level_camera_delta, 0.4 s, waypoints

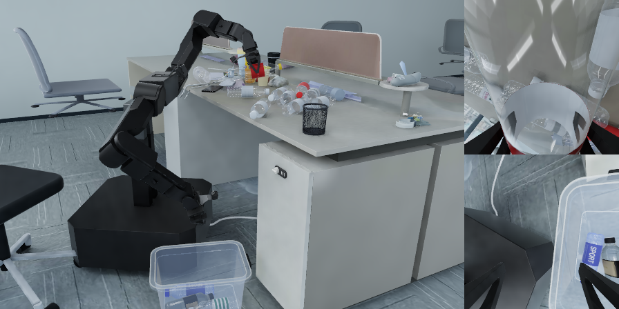R -128 814 1505, 29 81 51, 23 45 -86, 82. L 119 298 1969, 28 91 -31, 9 30 95, 62. Camera 1184, 0 34 94, 100 0 0

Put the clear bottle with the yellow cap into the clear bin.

R513378572550494481501 L428524382477537489488
